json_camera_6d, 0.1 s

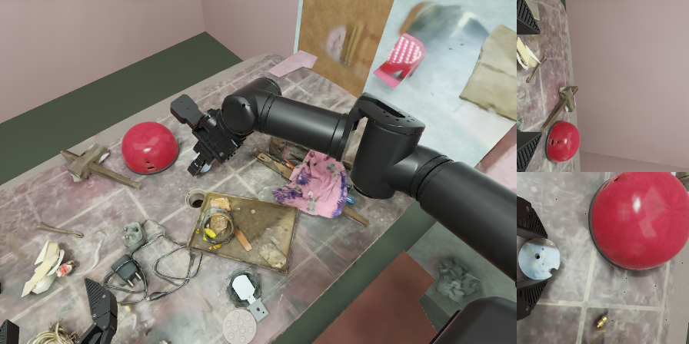R -152 -23 902, -32 27 91, 65 -64 42, 51. L -316 187 498, -50 -53 69, 86 -43 28, 108. Camera 752, 0 -56 -83
{"right": {"position": [-0.152, -0.023, 0.902], "rotation": [-0.691, -0.722, -0.030, 0.646, -0.636, 0.422], "gripper": 0.051}, "left": {"position": [-0.316, 0.187, 0.498], "rotation": [-0.147, -0.728, -0.670, 0.856, -0.433, 0.283], "gripper": 0.108}}

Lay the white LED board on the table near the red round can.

{"right": {"position": [-0.153, -0.023, 0.902], "rotation": [-0.691, -0.722, -0.032, 0.645, -0.637, 0.422], "gripper": 0.032}, "left": {"position": [-0.316, 0.187, 0.498], "rotation": [-0.147, -0.728, -0.670, 0.856, -0.433, 0.283], "gripper": 0.108}}
